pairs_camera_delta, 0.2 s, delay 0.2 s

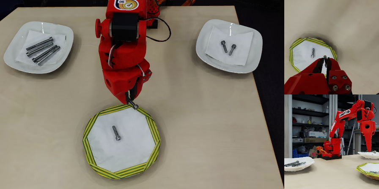R -13 0 431, -1 57 82, 81 -48 34, 5. Camera 457, 0 -47 -88

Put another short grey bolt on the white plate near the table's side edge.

position x=+50 y=-35 z=+16 rotation rx=+0.3 ry=-0.6 rz=-3.0 grip=-5
